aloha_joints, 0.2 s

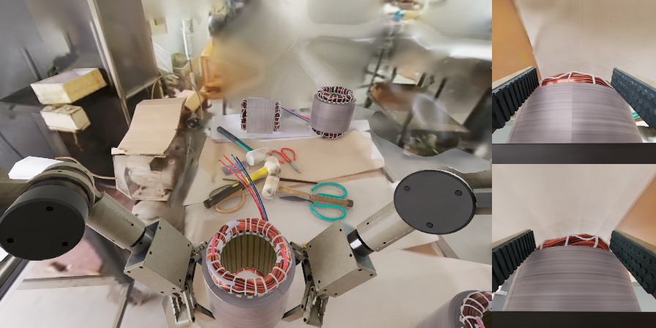R joints 49 89 140 70 146 -33 -54, 583 -72 43, -2 53 -85, -100 -1 1, 76. L joints -65 87 28 -82 -139 42 -146, 582 54 42, -2 -52 -85, 100 0 -2, 76. Base. Camera 380 -1 503, 80 0 -61, 1 -100 1
[-1.127, 1.512, 0.495, -1.429, -2.419, 0.730, -2.549, 1.00, 0.857, 1.560, 2.450, 1.227, 2.548, -0.580, -0.944, 1.00, 0.000, 0.000, 0.000]

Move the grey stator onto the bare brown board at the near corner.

[-1.155, 1.502, 0.509, -1.501, -2.412, 0.684, -2.589, 1.00, 0.873, 1.548, 2.447, 1.297, 2.502, -0.540, -0.891, 1.00, 0.000, 0.000, 0.000]
